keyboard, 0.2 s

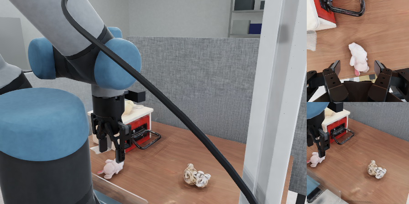R -107 298 530, -1 100 0, 70 0 -71, 65. Camera 354, 0 30 96, 100 0 0

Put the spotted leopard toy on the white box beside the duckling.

> r9 z20
